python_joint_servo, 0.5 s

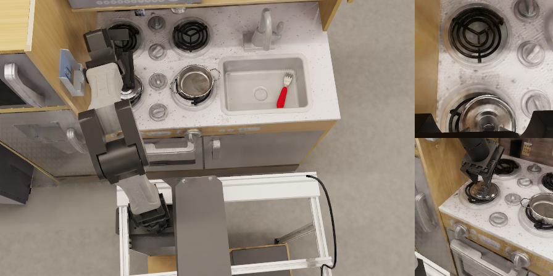R joints 14 101 63 -25 7 12, 365 80 48, 47 -1 -88, 0 -100 1, 41. Camera -141 -126 1128, 30 -2 -95, -6 -100 0
arm.servo_j([0.248, 1.763, 1.102, -0.438, 0.128, 0.217])
arm.gripper.move(0.041)

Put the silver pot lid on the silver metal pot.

arm.servo_j([0.236, 1.767, 1.086, -0.412, 0.127, 0.215])
arm.gripper.move(0.043)
